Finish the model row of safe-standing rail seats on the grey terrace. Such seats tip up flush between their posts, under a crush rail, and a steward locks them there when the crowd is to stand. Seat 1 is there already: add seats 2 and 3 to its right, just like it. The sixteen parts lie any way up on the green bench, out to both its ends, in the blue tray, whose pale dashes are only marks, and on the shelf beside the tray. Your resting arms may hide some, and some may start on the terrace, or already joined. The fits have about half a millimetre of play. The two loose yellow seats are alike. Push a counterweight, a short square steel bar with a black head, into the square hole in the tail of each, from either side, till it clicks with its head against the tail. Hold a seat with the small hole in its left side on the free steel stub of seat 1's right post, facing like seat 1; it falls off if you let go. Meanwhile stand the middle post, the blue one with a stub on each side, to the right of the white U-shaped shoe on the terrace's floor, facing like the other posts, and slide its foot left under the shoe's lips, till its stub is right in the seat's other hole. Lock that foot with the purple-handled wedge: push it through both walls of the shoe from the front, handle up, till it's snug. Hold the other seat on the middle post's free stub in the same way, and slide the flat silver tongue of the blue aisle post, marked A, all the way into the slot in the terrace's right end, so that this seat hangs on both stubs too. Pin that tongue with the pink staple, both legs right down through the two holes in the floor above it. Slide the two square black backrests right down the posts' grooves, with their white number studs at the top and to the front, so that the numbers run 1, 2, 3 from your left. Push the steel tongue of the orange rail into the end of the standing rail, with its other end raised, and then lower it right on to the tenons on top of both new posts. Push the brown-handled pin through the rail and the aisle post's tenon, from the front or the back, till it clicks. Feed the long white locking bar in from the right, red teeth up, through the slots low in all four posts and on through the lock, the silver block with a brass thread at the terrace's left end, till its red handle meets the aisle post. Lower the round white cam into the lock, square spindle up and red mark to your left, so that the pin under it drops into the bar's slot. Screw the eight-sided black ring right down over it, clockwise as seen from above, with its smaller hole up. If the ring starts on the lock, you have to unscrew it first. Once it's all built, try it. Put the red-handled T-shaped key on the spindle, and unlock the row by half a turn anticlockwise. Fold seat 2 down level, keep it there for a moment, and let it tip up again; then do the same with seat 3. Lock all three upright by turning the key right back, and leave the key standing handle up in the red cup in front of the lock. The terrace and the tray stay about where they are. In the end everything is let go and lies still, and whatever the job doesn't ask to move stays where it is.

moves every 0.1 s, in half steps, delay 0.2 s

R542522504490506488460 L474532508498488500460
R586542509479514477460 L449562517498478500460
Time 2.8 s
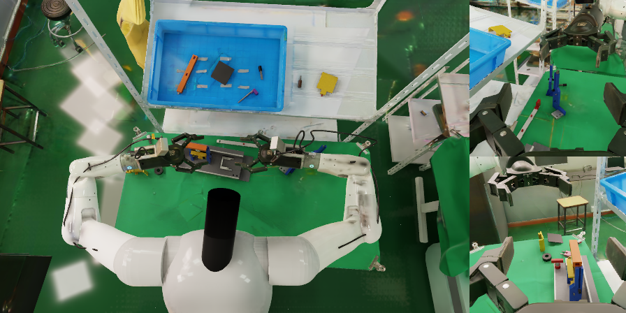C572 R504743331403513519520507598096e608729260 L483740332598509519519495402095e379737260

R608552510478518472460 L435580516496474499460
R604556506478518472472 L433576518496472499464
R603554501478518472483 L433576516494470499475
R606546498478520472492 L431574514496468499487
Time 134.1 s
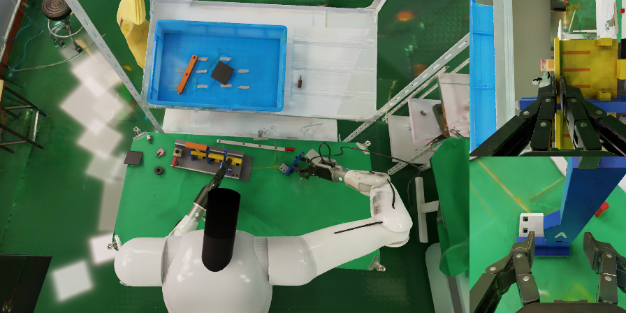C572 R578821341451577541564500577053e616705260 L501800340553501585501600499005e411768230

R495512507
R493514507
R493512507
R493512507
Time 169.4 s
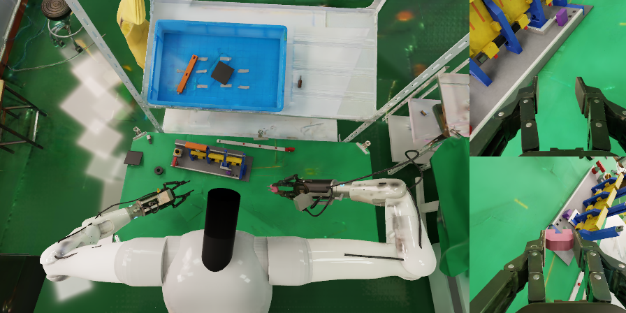C572 R546777303427566514463444574030e619695241 L456819315577544546541522411040e371729238

R473518543496468471490 L539518496502506500500
R457528542494470471490 L537518497
R436538539496468471490 L535518499500504500500
R426548533496468473490 L537518497500506500500
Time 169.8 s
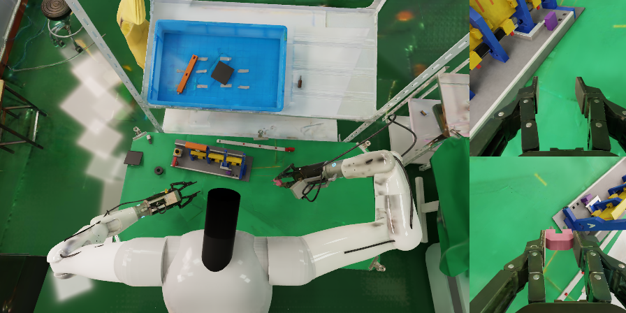C572 R546780312444583499437459566030e614700264 L464823314578544544538523410040e374734240

R417554528496468473490 L538512502502506500500
R413558525498470471490e398474624 L538508502504506501500
R447532516500480484490e437472569 L526502500
R485506508503492494490 L510500500
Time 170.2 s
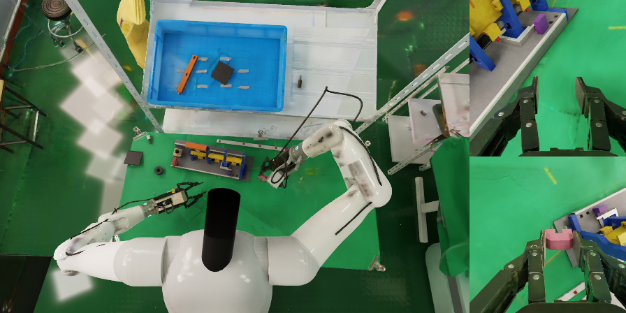C572 R532790317461591487420474554030e602700287 L470826314580543542534524409040e375738241

hold
hold
hold
hold
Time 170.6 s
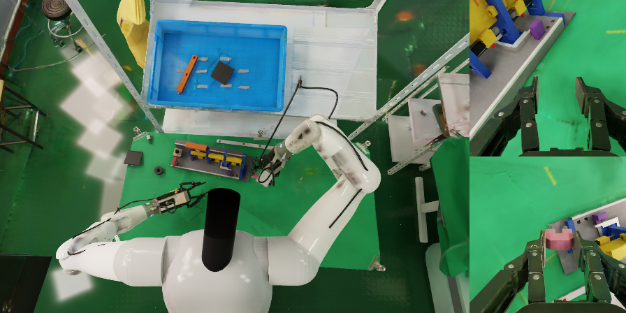C572 R527792318466593486416477549030e593697296 L472826314580543541534525409040e376739242

hold
R464528511502490488490 L516502500502502500500
R428554520506478477490 L532504501502504500500
R402566520510470473490 L542502500504506499500
R410570521514470474490e356488569 L540502502504506499500
R411576513516470476490e359494550 L538500504504506499500
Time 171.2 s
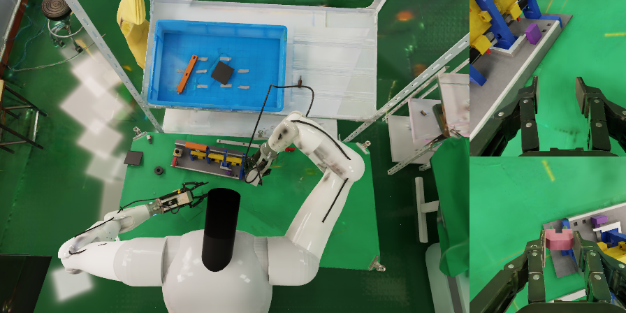C572 R519799321478597486410486541030e581698303 L477826314581543540531526409040e377740242

R416580510517472478490 L538496506504504499500
R447550500510482487490 L524496504
R482516495503492496490 L510498501
hold
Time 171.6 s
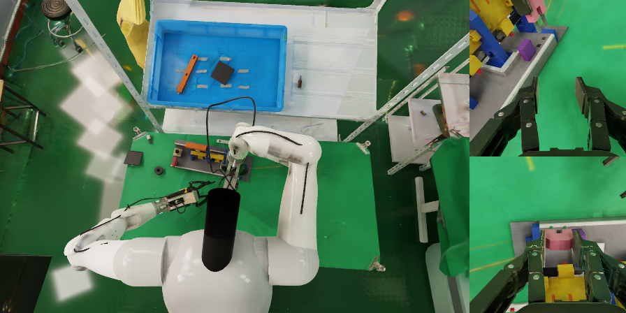C572 R502814324496600494403497523030e556698313 L484826315583541539528529409040e380744244

hold
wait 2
R509506509502500500490 L516496500502502498500
R517514521504500501490 L532494505504504499500
R519516523 L534494505504506499500
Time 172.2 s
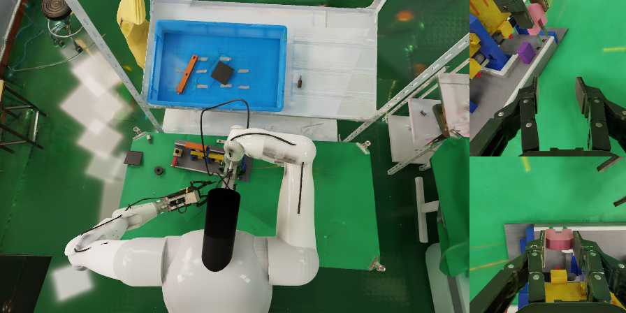C572 R502815324497600495402498521030e553700313 L485825315583540538528529409040e380744245

R515512519502502502490 L528494504
R510508514 L518496503502502498500
R509508507 L514498502
R501504504 L508500503
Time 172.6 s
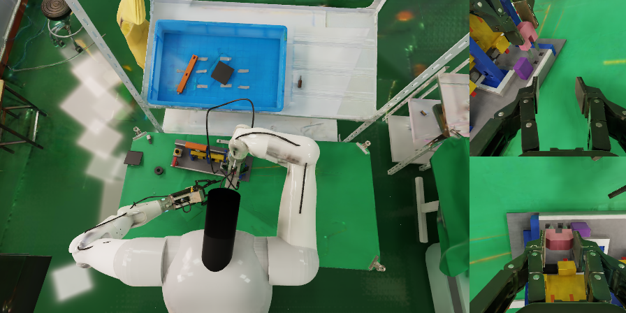C572 R506817329496600497402497521030e556701313 L491824316585539537526531409040e382746246

L502498502
hold
hold
hold
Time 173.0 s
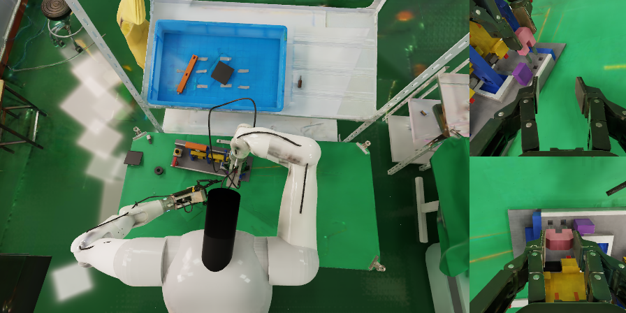C572 R506818329496600497402497521030e557701313 L492824316585538537526532409040e383747246

hold
R499506496
R501512494502500500490
R503510494
R502506498
R502506502
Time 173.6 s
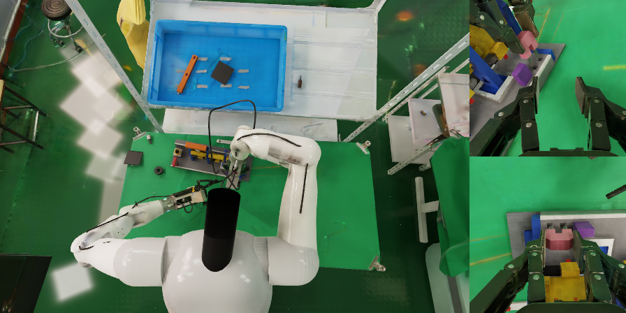C572 R506819328496600498402496521030e557702313 L492824316585538537526531409040e382747246

R502508500
R502510500
R500512500
R500514502
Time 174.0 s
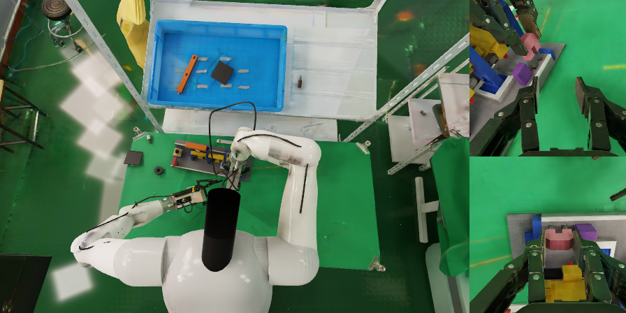C572 R506821328496600498402496521030e557703313 L492824316585538537526531409040e382747246

R500510500
R500508500
R500510500
R500512500
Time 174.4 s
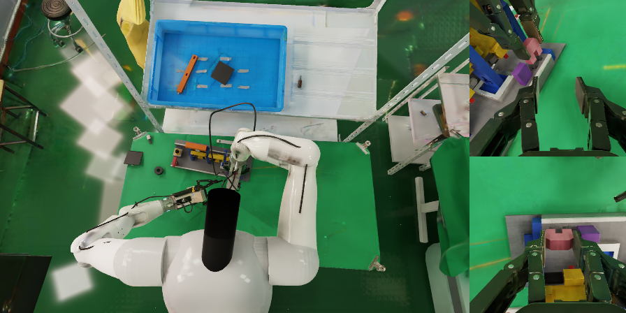C572 R506823328496600498402496521030e557704312 L492824316585538537526532409040e382747246

R500512500
R500512500
R500514500
R500510500
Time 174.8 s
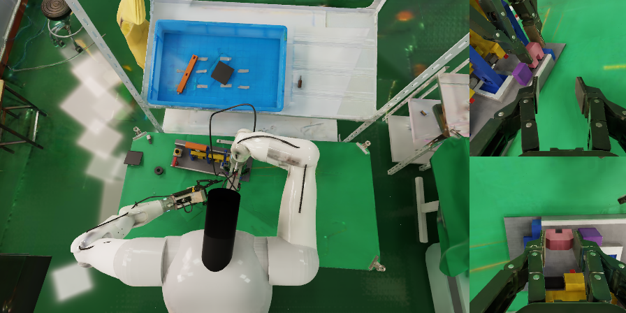C572 R506825328496600498402496521030e557706312 L492824316585538537526532409040e382747246

R500500500
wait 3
R500500500500500500514
R500500500500500500505
hold
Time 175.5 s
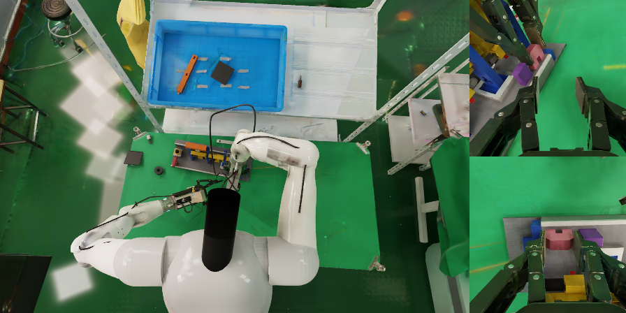C572 R506825328496600498402496521030e557706312 L492824316585538537526532409040e382747246

hold
hold
hold
hold
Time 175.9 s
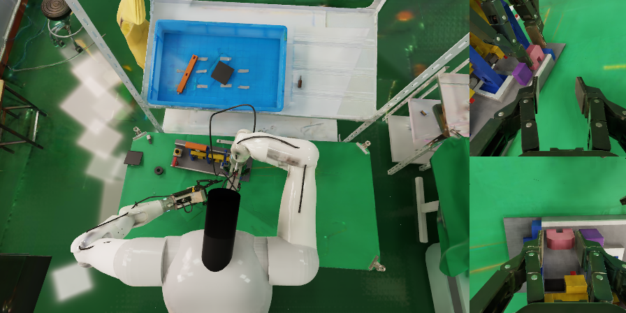C572 R506825328496600498402496521034e557706312 L492824316585538537526532409040e382747246

R500490500
R500482500
R502472502
R504464503
R504460503
R504460501
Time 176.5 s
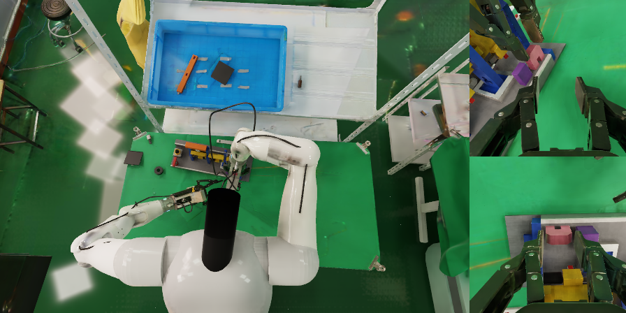C572 R506820328496600498402496521034e557703313 L492824316585538537526532409040e382747246

R504476501
R502492502
R502500500
hold
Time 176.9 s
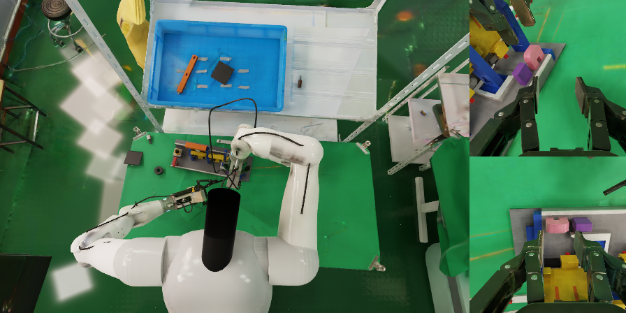C572 R506815329495600498402496521034e558699313 L492824316585538537526532409040e382747246

hold
L494460523507504491540
L487420547515506484540
L487392549519510485540
L489386531518514489523
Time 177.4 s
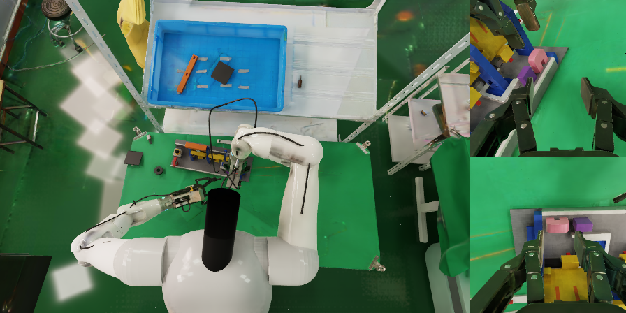C572 R506815329496600498402496521034e558699313 L491820318587534537525534409062e382746248

L483388530517512492512
L482392536513508494500
L487394545507504493500
L488398555503500494500
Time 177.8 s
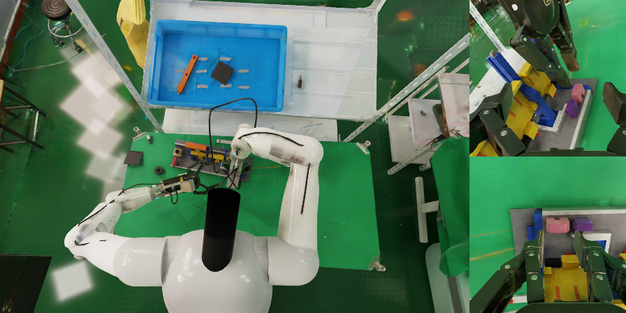C572 R506815329496600498402496521034e558699313 L488794327592522533521542412094e379740254

L492404564499494492500
L494410570496490489500
L499414577490488486500
L500412583490488486500
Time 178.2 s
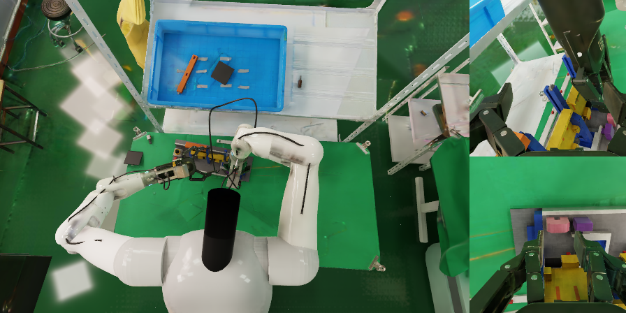C572 R506815329496600498402496521034e558699313 L486775339592517536527539412094e376734258

L506416584488486484500
L512422585487486482500
L519430588485486481500
L521434592482486483500
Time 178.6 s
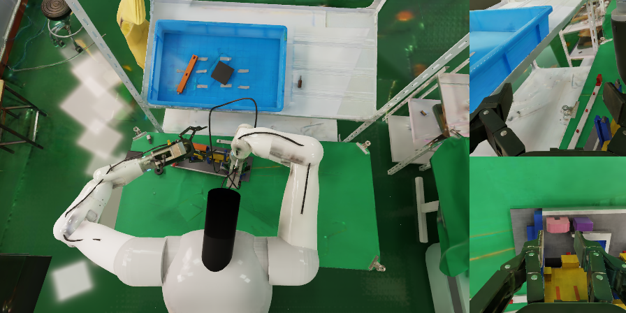C572 R506815329496600498402496521034e558699313 L486759357589510544540527412094e377731264

L526444595484486485500
L532452598485486490500
L535468602484484496500
L534476608486484500500
